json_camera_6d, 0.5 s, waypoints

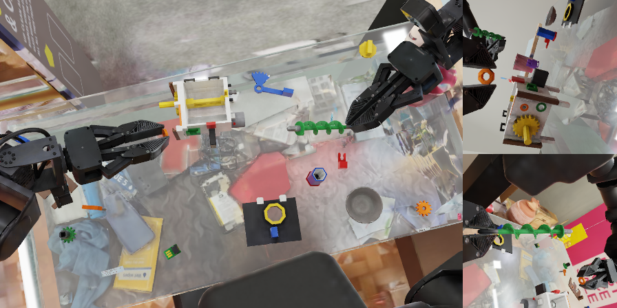R 221 -55 816, -69 69 24, -43 -65 63, 7. L -130 -32 831, 89 -26 39, -41 -82 40, 21. Camera 961, 0 -20 -98
{"right": {"position": [0.221, -0.055, 0.816], "rotation": [-0.583, -0.328, -0.744, -0.433, -0.649, 0.625], "gripper": 0.007}, "left": {"position": [-0.130, -0.032, 0.831], "rotation": [-0.214, 0.514, 0.831, -0.411, -0.819, 0.401], "gripper": 0.021}}

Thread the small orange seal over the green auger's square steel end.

{"right": {"position": [0.160, -0.081, 0.829], "rotation": [-0.777, -0.218, -0.590, -0.323, -0.666, 0.673], "gripper": 0.000}, "left": {"position": [-0.099, -0.055, 0.839], "rotation": [-0.102, 0.356, 0.929, -0.245, -0.914, 0.323], "gripper": 0.000}}
